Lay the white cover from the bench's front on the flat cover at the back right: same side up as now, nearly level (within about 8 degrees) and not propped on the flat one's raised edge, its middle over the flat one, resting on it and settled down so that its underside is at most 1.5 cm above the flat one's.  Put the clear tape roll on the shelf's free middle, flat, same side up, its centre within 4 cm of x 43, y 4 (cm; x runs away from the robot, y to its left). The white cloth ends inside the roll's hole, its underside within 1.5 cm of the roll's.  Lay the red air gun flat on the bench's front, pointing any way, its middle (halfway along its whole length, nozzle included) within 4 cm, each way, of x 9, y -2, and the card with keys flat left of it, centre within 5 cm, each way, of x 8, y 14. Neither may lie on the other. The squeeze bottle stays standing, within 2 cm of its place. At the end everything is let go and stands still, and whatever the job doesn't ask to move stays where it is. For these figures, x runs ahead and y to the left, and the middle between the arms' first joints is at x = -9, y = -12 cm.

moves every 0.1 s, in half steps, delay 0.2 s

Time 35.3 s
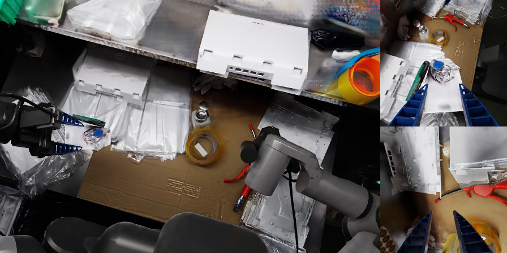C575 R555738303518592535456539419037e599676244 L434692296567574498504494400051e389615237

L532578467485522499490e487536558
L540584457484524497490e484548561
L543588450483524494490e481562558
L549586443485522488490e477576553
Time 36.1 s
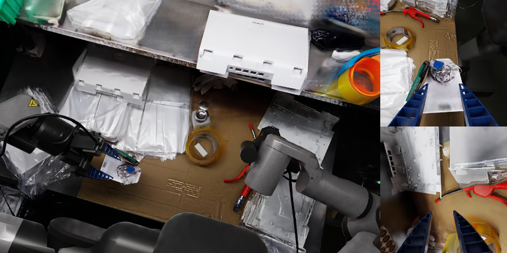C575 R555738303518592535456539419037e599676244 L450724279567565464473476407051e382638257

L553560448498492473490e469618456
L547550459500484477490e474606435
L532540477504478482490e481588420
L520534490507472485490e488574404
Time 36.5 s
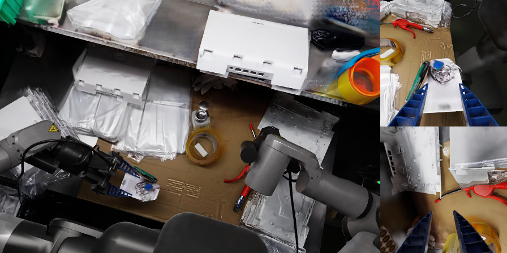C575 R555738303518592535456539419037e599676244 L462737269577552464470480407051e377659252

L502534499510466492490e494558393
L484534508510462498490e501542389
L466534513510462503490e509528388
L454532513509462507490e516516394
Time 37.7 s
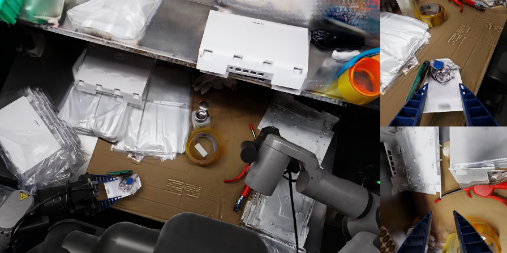C575 R555738303518592535456539419037e599676244 L444755270577559524530499405051e381675201

hold
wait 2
L496516501
L493530503
L493532503
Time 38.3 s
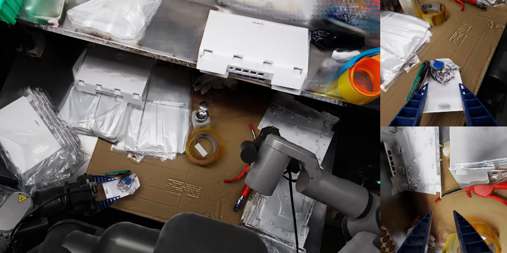C575 R555738303518592535456539419037e599676244 L443754270577559525531500405051e382674200

L498518501
L498514501
L496516501497498499490
L496516501
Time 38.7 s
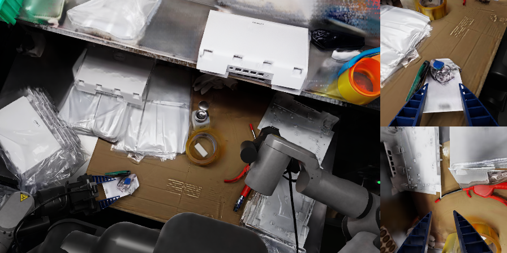C575 R555738303518592535456539419037e599676244 L442760271577559525531501405051e383678201

L498514501
L496514500
L496514500
L496514500
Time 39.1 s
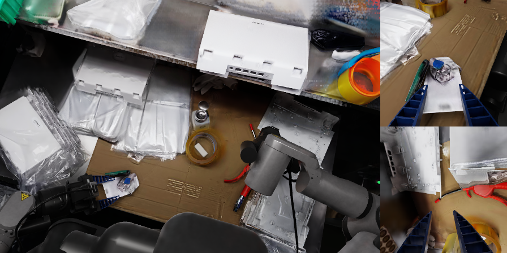C575 R555738303518592535456539419037e599676244 L441762271577559525531500405051e383680202

L496514501
L496512501
L497508499
L497506499
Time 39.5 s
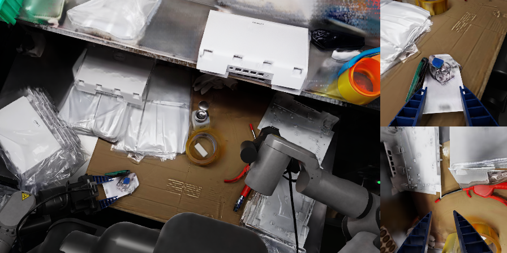C575 R555738303518592535456539419037e599676244 L441764271577559525532499405051e383682202

L497504499
L497504499
L497504499
L497504499
L497504499
L497504499
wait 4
L500500500500500500514
L500500500500500500514
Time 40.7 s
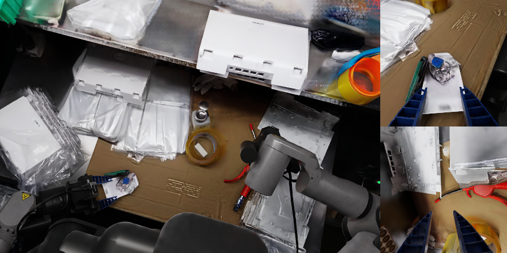C575 R555738303518592535456539419037e599676244 L441765271577559525532499405051e383682202

L502500499500500500512
L503498501
L503496501
L503496501
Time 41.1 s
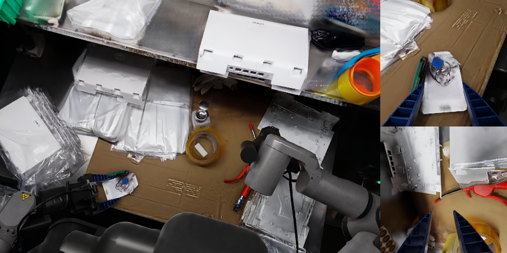C575 R555738303518592535456539419037e599676244 L440765271576559525532499405064e383681202

L503496501
L512462504499502503500
L520426508498504507500
L543426512498510518487
L561440516495514527487
L574438515493518528482
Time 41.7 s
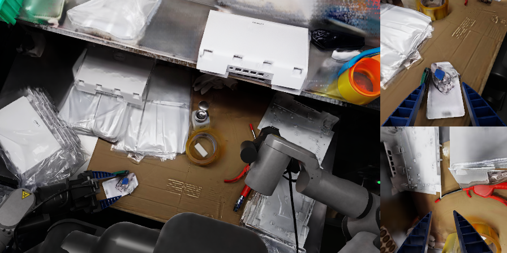C575 R555738303518592535456539419037e599676244 L443756273574563524531499405061e380673206

L575440513493520528488
L551464505498514518494e499438605
L530480500500510506500e503476548
L510492498
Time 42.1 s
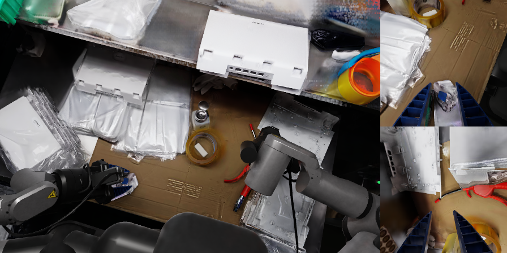C575 R555738303518592535456539419037e599676244 L455746277562577515524499403041e373653228

hold
hold
hold
Le499502498
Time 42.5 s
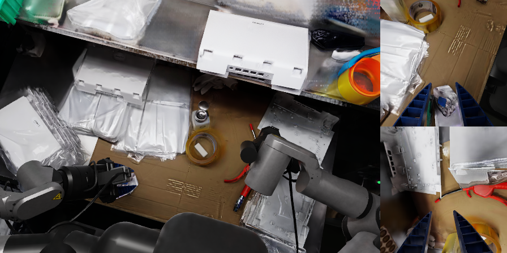C575 R555738303518592535456539419037e599676244 L457744276562578513521500402041e373651233

L500502504500498500500e499510496
L499504513500496500500e498520490
L500508517500494500500e497534486
L505510524502492499500e497544486
L510512526502492499500e500556489
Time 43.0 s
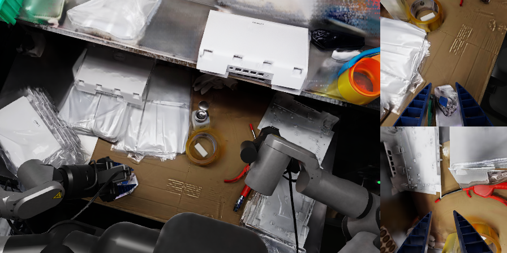C575 R555738303518592535456539419037e599676244 L457745278561578514522500403041e373654233

L519514527499494498500e502568493
L530514529498496494500e507578502
L543516531500496494500e512586510
L555516528498498494500e521590522
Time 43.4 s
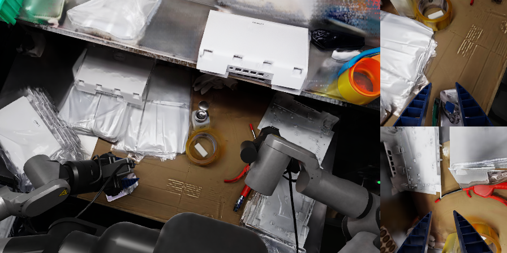C575 R555738303518592535456539419037e599676244 L459748283560578516527499404041e373666231

L569514525497502493500e528592534
L582510525498504494500e537590548
L591508520499506496500e545586558
L598502517499510496500e554578565
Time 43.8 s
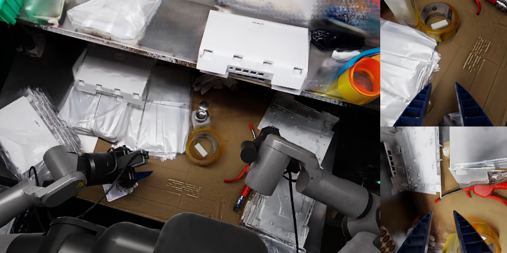C575 R555738303518592535456539419037e599676244 L470752288562577515529496404041e378684236

L599498512499514498500e559566572
L595492509503514501500e563554572
L589490505505514502500e562542569
L582490502505514502500e560530565
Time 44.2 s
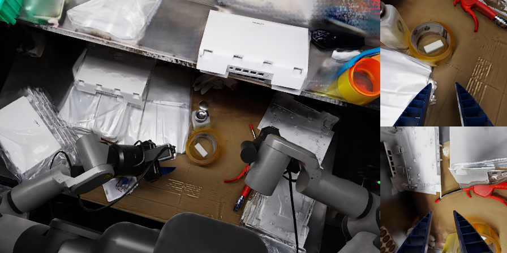C575 R555738303518592535456539419037e599676244 L486754291564576510523494403041e387698247

L568490500506514504500e556520558
L555490499506512504500e547514546
L540492498503508503500e536508534
L525496497e522504519
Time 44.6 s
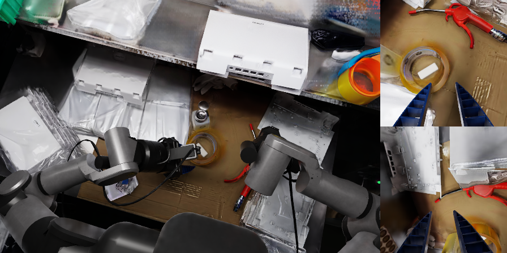C575 R555738303518592535456539419037e599676244 L503752292562578507514498401041e400705261

L511498500e510502509
hold
hold
hold
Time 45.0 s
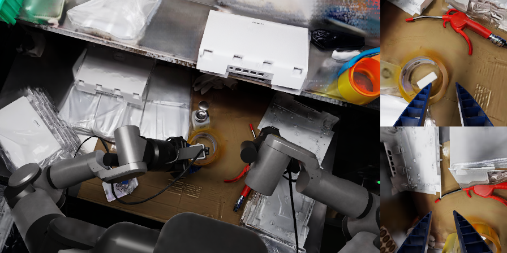C575 R555738303518592535456539419037e599676244 L508751292561579506511499401041e404706265

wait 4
L511516496503502501500
L523534493
L530540495
L528538500
L529534502
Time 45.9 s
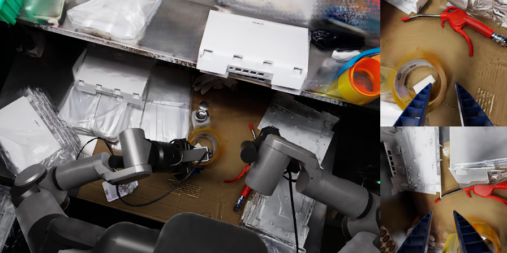C575 R555738303518592535456539419037e599676244 L511755291561579507510500401041e407708265

L527534503
L516520503500500500460
L504506500500500500460
L501498502502500499475
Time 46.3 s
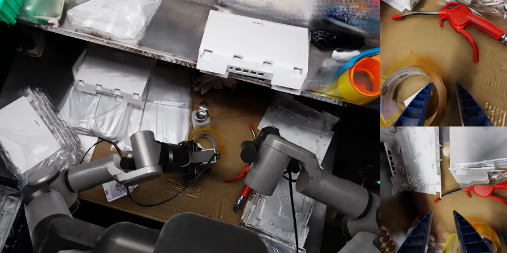C575 R555738303518592535456539419037e599676244 L516762292561579506510500401033e412712264

L501500502500500500490
L500500500500500500490
L500498500500500500490
L500466496
L499434492
L501414497
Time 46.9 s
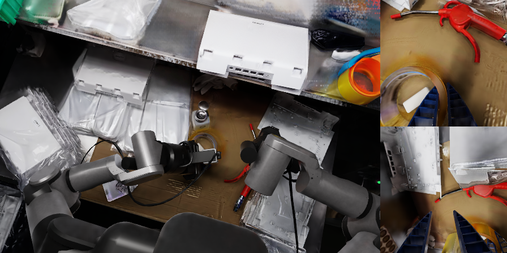C575 R555738303518592535456539419037e599676244 L516762291560580506510500401012e413712265

L499416498
L500450500
L501482504e494486513
L499498503e492488507
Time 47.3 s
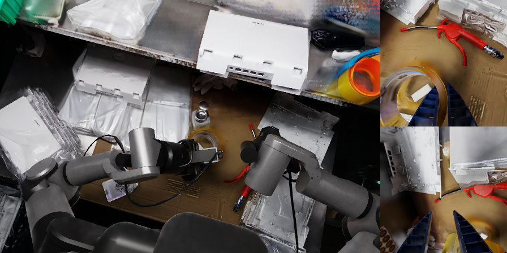C575 R555738303518592535456539419037e599676244 L516748289560580506510499401012e413709269

hold
hold
hold
hold
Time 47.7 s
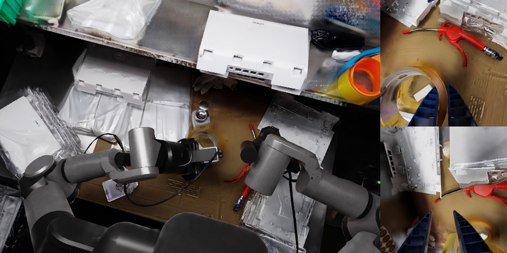C575 R555738303518592535456539419037e599676244 L516747290560579506510500401012e412707271

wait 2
L489456506501496497490
L476412511500492496490
L473390519504492494490
L473394519504492494490e464418546
L473394519504492494490e459402545
L469394520506492498490
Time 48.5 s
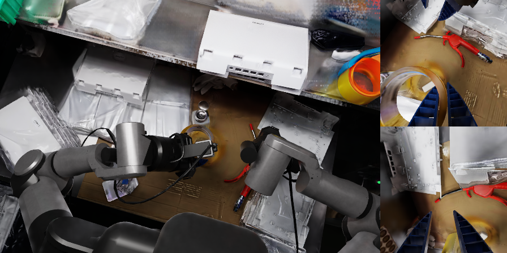C575 R555738303518592535456539419037e599676244 L512733291562578508514499401012e409702274

L473392519505492496490
L474392521505492496490e468404518
L473394525503490497490e466392513
L473394529504490499490
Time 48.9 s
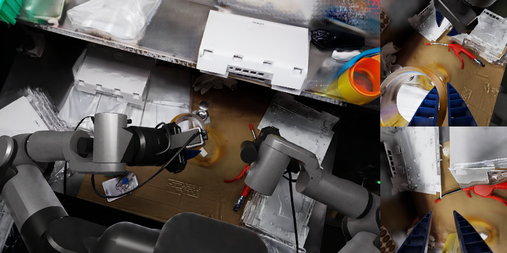C575 R555738303518592535456539419037e599676244 L505709293564576513521499402012e402683282

L474394533504488499490
L475392535504488499490e486410497
L477392536502488499490e488406492
L474396540503488501490
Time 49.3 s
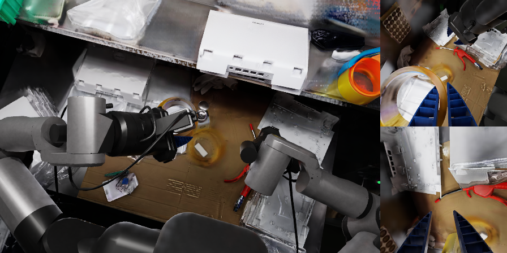C575 R555738303518592535456539419037e599676244 L500688298563576517528499404012e398664284

L478400538501488502490
L481398541501488502490
L498410556501490502490e531438510
L509424571501492502490e537434508
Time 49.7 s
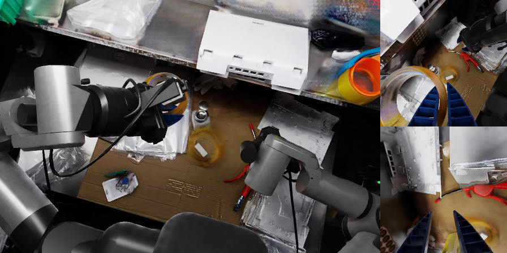C575 R555738303518592535456539419037e599676244 L494667305560577523536500407012e399649284

L514434582499490503490
L519436585497492503490
L518460577499494503490
L514480567501494502490
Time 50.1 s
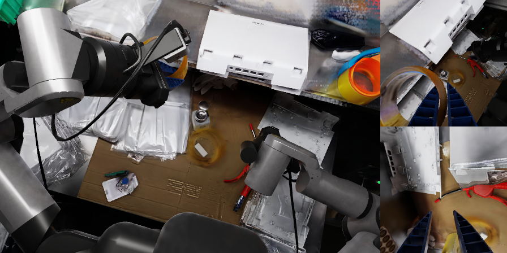C575 R555738303518592535456539419037e599676244 L496652320557578526541500409012e407638287

L511514553
L507532542
L503526525e495492493
L502524523e494484489
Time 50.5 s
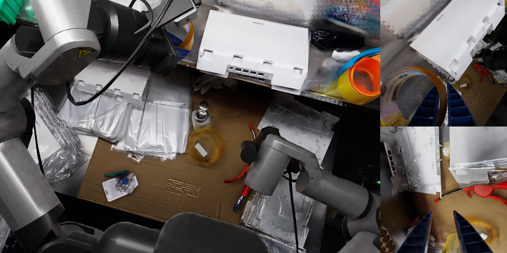C575 R555738303518592535456539419037e599676244 L499649332556578528544501410012e414633288

L499520526
L499526526
L500516517
L500514513
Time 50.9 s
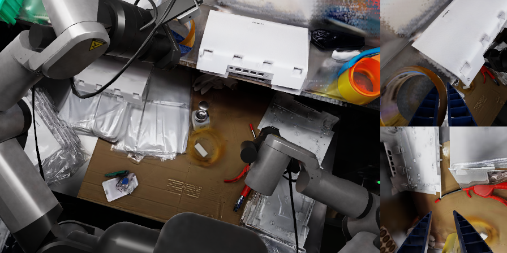C575 R555738303518592535456539419037e599676244 L500655338556578527544501410012e414632288

L502514512e498490494
L500518513e497486493
L497512510
L499508509
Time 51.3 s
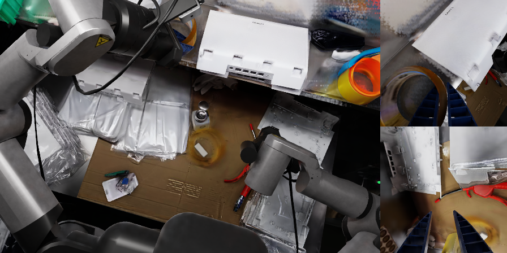C575 R555738303518592535456539419037e599676244 L500658340556579527543500410012e414632288

L501508508
L501510508
L499510509
L498508507e500490496
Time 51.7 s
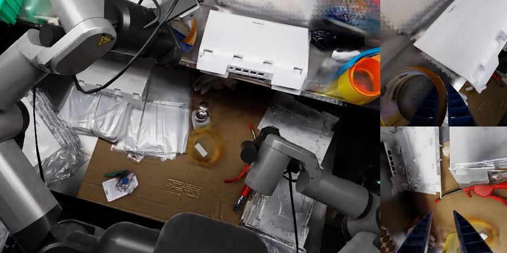C575 R555738303518592535456539419037e599676244 L500659341556578527544500410012e413631288

L500506504e500490494
hold
hold
hold
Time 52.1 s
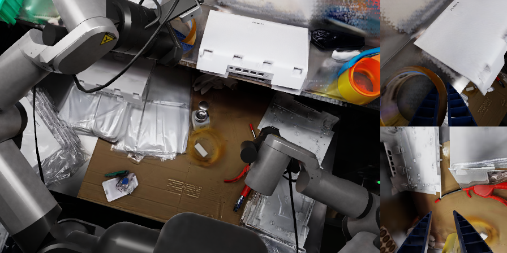C575 R555738303518592535456539419037e599676244 L500661342555579527544500410012e413631287

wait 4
L500500500500500500516
L500500500500500500516
L500500500500500500511
hold
hold
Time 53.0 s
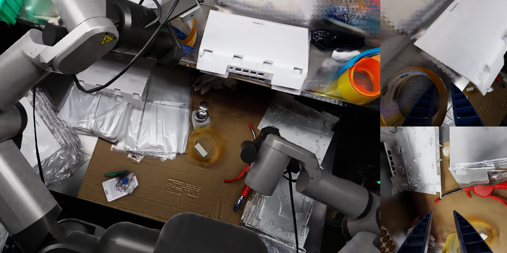C575 R555738303518592535456539419037e599676244 L500661342555579528544500410025e413630287

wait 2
L472466489
L444430476500498500500
L427412476507492489500
L422424474509490484500
L414434475511488483500
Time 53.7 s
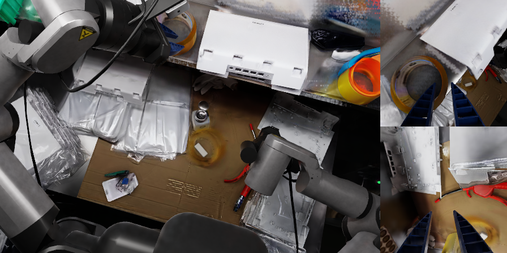C575 R555738303518592535456539419037e599676244 L493652339556578528545500411026e409628283

L414436475511488483500
L412436475511488483500
L412438475511488483500
L412438475513488482500
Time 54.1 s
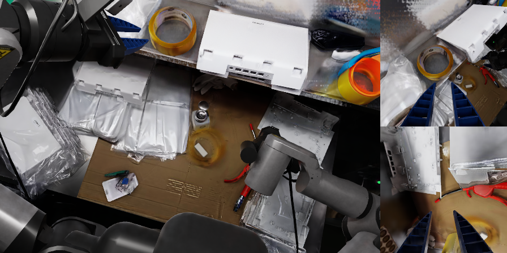C575 R555738303518592535456539419037e599676244 L475638334562568539553500415026e394629270

L412436475513488482500
L411436473511486483500
L411434473513486482500
L449460485508492488500
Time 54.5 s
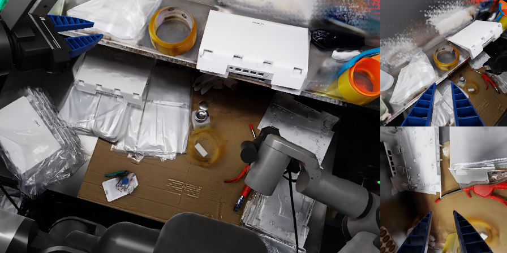C575 R555738303518592535456539419037e599676244 L456625329566557549560500420026e384631257

L485488495
hold
hold
hold
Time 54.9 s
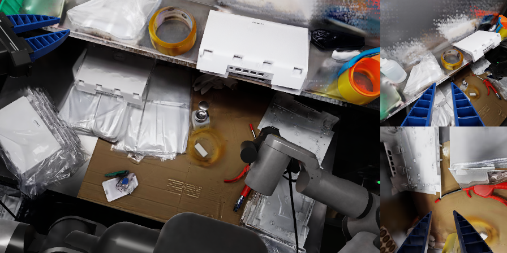C575 R555738303518592535456539419037e599676244 L447618326567550555564500423026e381633250

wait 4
R499502498497498499500e499500503
R499504496495494498500e499498503
R495508491492486496500e499494503
R491512486490478495500e501492502
R491514482487474494500e501488504
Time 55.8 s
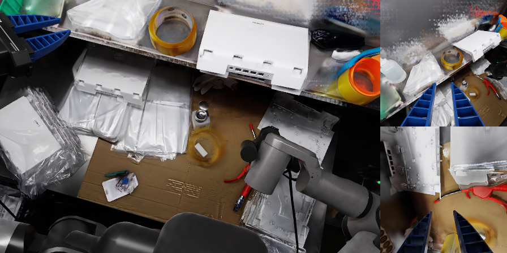C575 R555739302517593533460537416037e599675244 L447619326567550555564500423026e381633250

R492516479485470495500e501486504
R491518476483464494500e501484504
R491518471483462494500e502482506
R491518469481458494500e502480506
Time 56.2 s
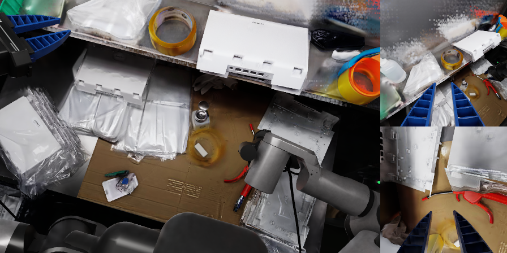C575 R553742298514595527481529406037e599673245 L447619326567550555564500423026e381633250

R494518466479456495500e502480506
R494518466480456497500e502478506
R496518465480454497500e502478506
R497514463478454499500e501476504
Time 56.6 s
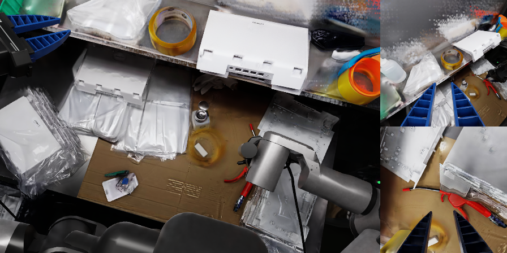C575 R550746290510598516514515402037e600669246 L447619326567550555564500423026e381633250

R497512463479456501500e501476504
R498510467482456503500e501476502
R498508467483458506500e503476501
R499506468484460508500e503476501
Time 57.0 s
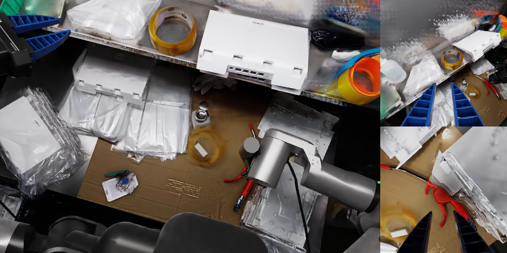C575 R549749282506600504548500412037e600664246 L447619326567550555564500423026e381633250

R500504470486462507500e501478502
R499502475486466507500e501480502
R500500477488470509500e501480502
R499500481491472510500e502480499
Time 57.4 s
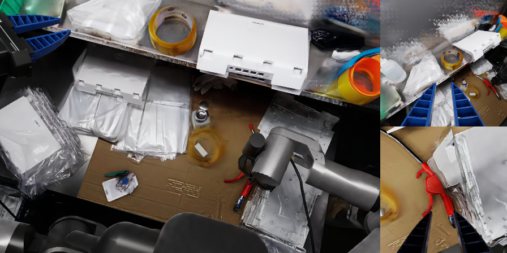C575 R548750275500600492572495431037e600660246 L447619326567550555564500423026e381633250

R500500483493474509500e502484499
R500498487495480508500e502486499
R498498490495484508500e502488499
R500498494496488508500e500490500
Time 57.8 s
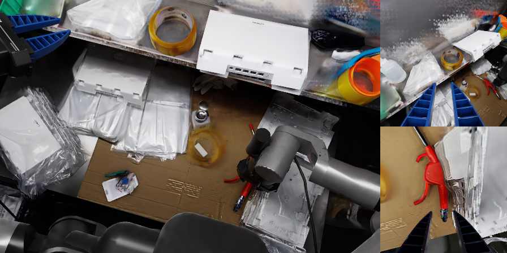C575 R547750270495599485586497449037e600656247 L447619326567550555564500423026e381633250

R500498496498492505500e500492500
Re500496500
Re498498501
hold
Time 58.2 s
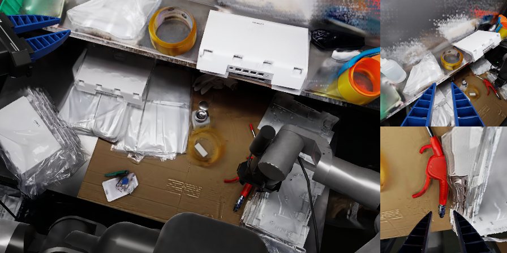C575 R547749269492598482590500456037e601654246 L447619326567550555564500423026e381633250

hold
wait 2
R496528495497498493496
R493554492494496485500
R490560485494496489500
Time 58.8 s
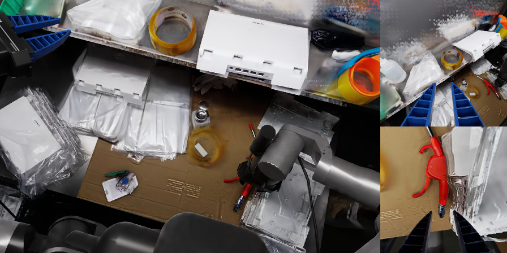C575 R547750269493598482590499456037e600655247 L447619326567550555564500423026e381633250

R494556485496498495500
R497554486
R496552484
R498532488498500501466
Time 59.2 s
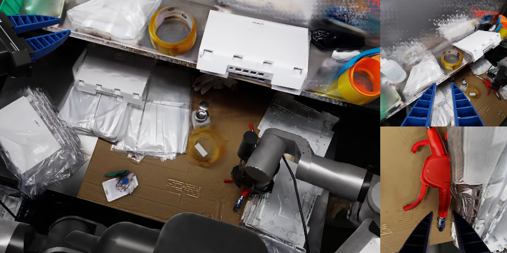C575 R546761267499598480590492458034e595660252 L447619326567550555564500423026e381633250

R497512493498500501466
R498502501500500500479
R498502501500500500479
R497502499500500500479
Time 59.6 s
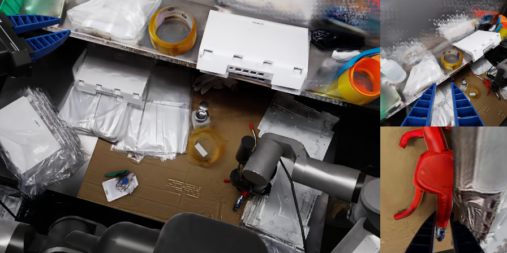C575 R546766266499598479590492458021e594664252 L447619326567550555564500423026e381633250

R483496500
R468490501
R461486504
R461486504
R453452488
R445418473
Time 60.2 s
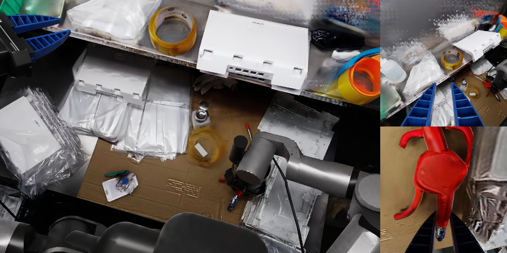C575 R541765266499598479590491457021e592664254 L447619326567550555564500423026e381633250

R463442486
R489482500
hold
hold
